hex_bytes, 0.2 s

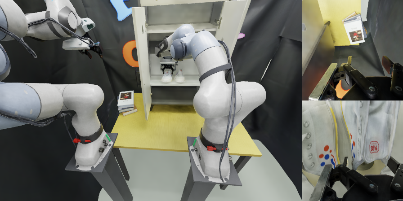R 141 520 1138, 4 100 7, -97 2 24, 87. L -361 216 785, 6 88 48, -99 0 12, 70. Camera 862, -3 59 80, 100 6 0

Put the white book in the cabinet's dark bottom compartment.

7FE8017BD7F37D680A00070F82BA647D28537CE354
